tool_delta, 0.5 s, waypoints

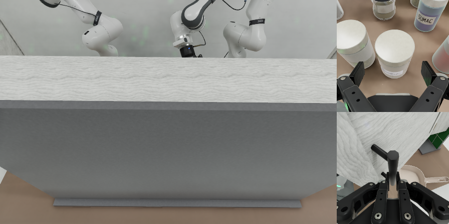R -661 523 685, 71 65 -26, -35 0 -94, 16. L 151 750 815, 30 62 -73, -93 1 -38, 88. Camera 879, 1 80 60, 100 -1 0

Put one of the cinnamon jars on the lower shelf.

R504503502500502500485 L503505557500501500500
